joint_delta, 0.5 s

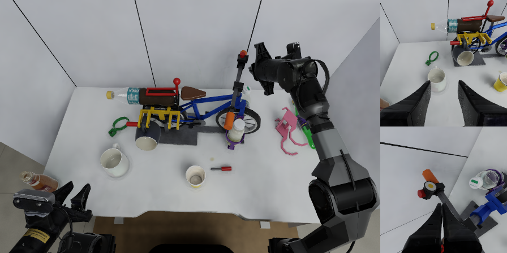R joints 15 103 -109 0 53 80, 490 -184 352, 71 19 -67, -60 -32 -73, 0. L joints -8 9 -34 1 57 -1, 128 292 292, 86 -11 -49, -12 -99 1, 40. Camera 1 -6 850, 49 2 -87, 3 -100 -1

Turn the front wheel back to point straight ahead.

R487533538528425546500 L500500500500500500499
